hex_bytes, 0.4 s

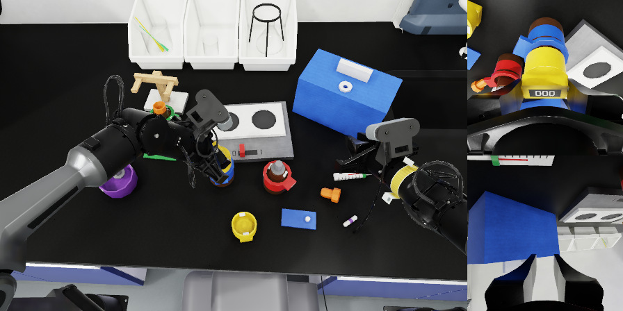R 226 560 340, -27 48 83, -96 -9 -26, 22. L -61 560 315, 41 86 30, -59 0 80, 52. Camera 697, -4 87 48, 100 4 0

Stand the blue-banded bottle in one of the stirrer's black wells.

800800800800800800BDF62099574D7458056E7DEF
